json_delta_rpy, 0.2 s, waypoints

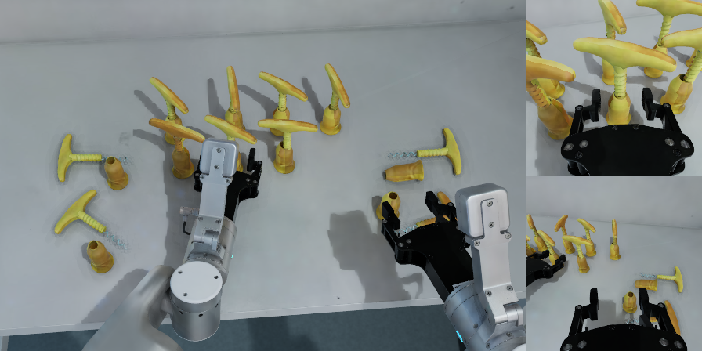R 534 -183 163, 92 26 -31, 27 -96 0, 47. L 684 34 44, 96 -14 -25, -14 -99 0, 46. Camera 149 1 870, 52 -1 -85, -1 -100 1

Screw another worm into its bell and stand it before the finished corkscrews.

{"right": {"position": {"x": -1.7, "y": 28.5, "z": -4.4}, "rotation": {"roll": 0.1, "pitch": -0.1, "yaw": -0.7}}, "left": {"position": {"x": -19.0, "y": 9.0, "z": 14.0}, "rotation": {"roll": 0.2, "pitch": -0.2, "yaw": 0.4}, "grip": 0.45}}
